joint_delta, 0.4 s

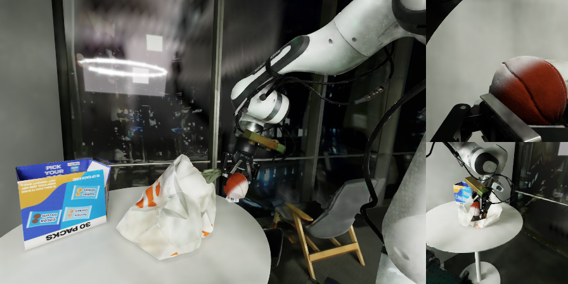R joints 4 -11 -17 -134 19 114 -5, 440 -23 207, -6 37 -93, 31 89 34, 68. Camera 1 459 452, 75 -65 -15, -65 -76 5

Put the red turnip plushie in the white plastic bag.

R504589452597621405278460
